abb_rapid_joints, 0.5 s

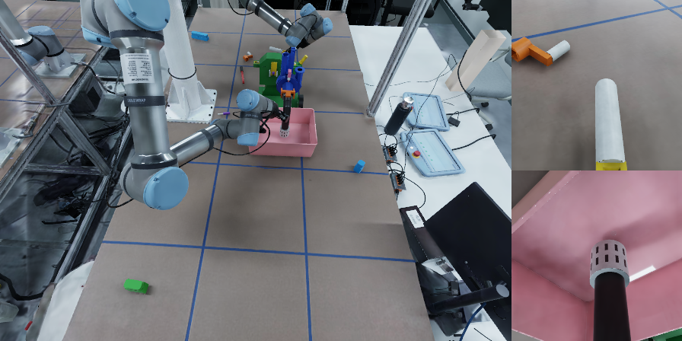R joints 39 -84 105 -29 101 -154, 489 -242 184, 46 55 -70, -76 65 1, 49. L joints -56 -135 -53 -54 -129 196, 536 488 50, -65 28 -71, 39 92 0, 24. Camera 420 -1132 1012, -3 57 -82, 100 5 0
T_ROB_R: MoveAbsJ [38.8,-83.9,105.3,-29.0,100.6,-154.1], vmax, fine, tool0;
T_ROB_R: g_MoveTo 48.6;
T_ROB_L: MoveAbsJ [-55.8,-135.2,-53.1,-54.4,-129.5,196.0], vmax, fine, tool0;
T_ROB_L: g_MoveTo 24.4;

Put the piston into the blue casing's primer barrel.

T_ROB_R: g_MoveTo 48.0;
T_ROB_L: MoveAbsJ [-55.6,-135.4,-54.7,-53.4,-127.8,193.8], vmax, fine, tool0;
T_ROB_L: g_MoveTo 0.0;
